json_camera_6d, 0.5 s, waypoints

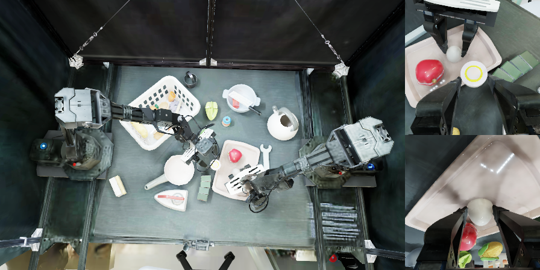R 135 153 1044, -16 3 99, -88 46 -15, 34. L 38 103 995, 59 69 42, -67 71 -23, 37. Camera 1056, 1 -30 -95
{"right": {"position": [0.135, 0.153, 1.044], "rotation": [0.458, 0.888, 0.046, -0.875, 0.460, -0.151], "gripper": 0.034}, "left": {"position": [0.038, 0.103, 0.995], "rotation": [0.455, 0.148, -0.878, -0.669, 0.707, -0.228], "gripper": 0.037}}

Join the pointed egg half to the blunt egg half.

{"right": {"position": [0.119, 0.136, 0.968], "rotation": [0.561, 0.825, 0.067, -0.798, 0.561, -0.221], "gripper": 0.018}, "left": {"position": [0.038, 0.103, 0.996], "rotation": [0.455, 0.149, -0.878, -0.668, 0.709, -0.226], "gripper": 0.020}}
